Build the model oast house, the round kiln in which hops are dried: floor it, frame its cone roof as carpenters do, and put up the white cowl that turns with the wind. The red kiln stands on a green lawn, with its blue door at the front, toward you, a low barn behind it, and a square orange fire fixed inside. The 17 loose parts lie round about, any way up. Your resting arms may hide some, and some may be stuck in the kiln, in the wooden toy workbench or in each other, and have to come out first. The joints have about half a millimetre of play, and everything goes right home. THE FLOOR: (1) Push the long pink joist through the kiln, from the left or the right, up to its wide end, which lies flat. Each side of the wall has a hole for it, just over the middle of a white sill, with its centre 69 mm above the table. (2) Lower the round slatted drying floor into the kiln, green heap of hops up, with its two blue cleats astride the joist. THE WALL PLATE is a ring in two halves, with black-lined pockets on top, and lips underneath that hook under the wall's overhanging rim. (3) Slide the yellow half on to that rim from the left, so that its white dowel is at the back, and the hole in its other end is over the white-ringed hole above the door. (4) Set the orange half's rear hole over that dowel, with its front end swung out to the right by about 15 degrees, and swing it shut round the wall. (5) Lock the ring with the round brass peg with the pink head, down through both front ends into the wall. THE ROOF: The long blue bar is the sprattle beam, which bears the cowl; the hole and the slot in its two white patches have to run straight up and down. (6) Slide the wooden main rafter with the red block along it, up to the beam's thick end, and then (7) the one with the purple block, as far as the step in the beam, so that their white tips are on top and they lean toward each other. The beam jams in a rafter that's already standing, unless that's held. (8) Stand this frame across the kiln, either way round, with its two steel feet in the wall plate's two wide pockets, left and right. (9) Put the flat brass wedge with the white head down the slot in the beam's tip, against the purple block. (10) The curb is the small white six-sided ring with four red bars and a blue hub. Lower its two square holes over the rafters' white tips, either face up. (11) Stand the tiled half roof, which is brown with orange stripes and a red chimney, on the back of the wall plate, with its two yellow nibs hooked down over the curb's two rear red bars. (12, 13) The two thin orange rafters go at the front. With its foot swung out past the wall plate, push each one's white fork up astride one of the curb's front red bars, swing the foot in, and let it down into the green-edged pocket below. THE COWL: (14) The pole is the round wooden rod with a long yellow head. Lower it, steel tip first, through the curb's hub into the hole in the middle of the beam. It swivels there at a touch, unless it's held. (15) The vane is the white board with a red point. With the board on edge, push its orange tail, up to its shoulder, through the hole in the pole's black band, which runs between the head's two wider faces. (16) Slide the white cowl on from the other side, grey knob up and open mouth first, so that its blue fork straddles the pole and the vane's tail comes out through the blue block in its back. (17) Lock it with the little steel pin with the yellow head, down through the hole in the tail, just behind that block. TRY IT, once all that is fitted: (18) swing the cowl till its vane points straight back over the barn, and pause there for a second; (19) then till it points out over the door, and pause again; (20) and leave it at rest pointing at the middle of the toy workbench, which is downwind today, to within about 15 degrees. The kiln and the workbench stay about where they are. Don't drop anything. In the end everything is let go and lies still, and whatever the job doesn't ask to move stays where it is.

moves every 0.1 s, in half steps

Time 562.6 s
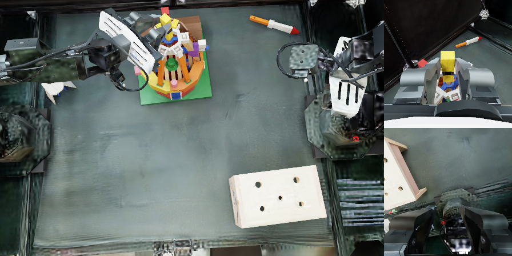C577 R572659302498600494477494403037 L486651343560549563572501430019

R510514507490544501500
R508516506490546501500
R504516506490546501500
R502518508490544501500
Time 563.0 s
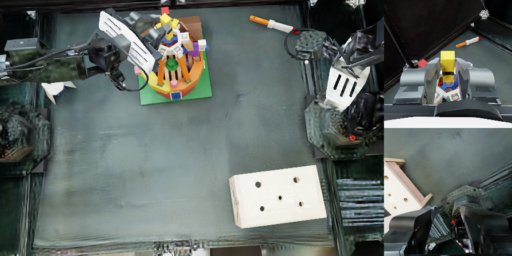C577 R573662304494599489449487415037 L486651343560549563572501430019

R500518508490544501500
R499520510490546501500
R495520510490546501500
R493520510490546501500
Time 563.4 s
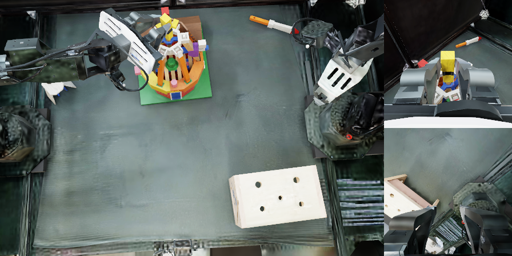C577 R572665305490598485428482433037 L486651343560549563572501430019

R491520512490544503500
R491520514490544503500
R491522516488544501500
R489522517488546501500
